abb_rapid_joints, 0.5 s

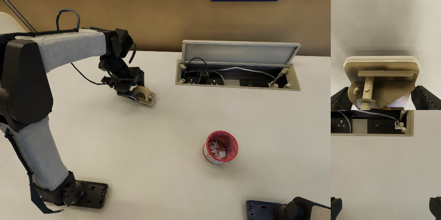R joints -13 78 97 -83 -5 -12, 280 -357 305, 45 -1 -89, 0 -100 1, 80. L joints -13 122 89 -59 20 -90, 366 167 35, -11 -33 -94, 97 -23 -3, 51. Camera 50 2 566, 42 9 -90, 10 -99 -5
T_ROB_R: MoveAbsJ [-12.7,78.0,97.4,-83.0,-5.0,-11.6], vmax, fine, tool0;
T_ROB_R: g_MoveTo 80.1;
T_ROB_L: MoveAbsJ [-12.8,121.7,88.6,-58.5,20.4,-89.6], vmax, fine, tool0;
T_ROB_L: g_MoveTo 51.3;

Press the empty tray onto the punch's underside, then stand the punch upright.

T_ROB_R: MoveAbsJ [-12.7,78.0,97.2,-83.0,-5.0,-11.6], vmax, fine, tool0;
T_ROB_R: g_MoveTo 80.9;
T_ROB_L: MoveAbsJ [-12.8,122.8,87.0,-55.7,20.4,-89.5], vmax, fine, tool0;
T_ROB_L: g_MoveTo 10.3;
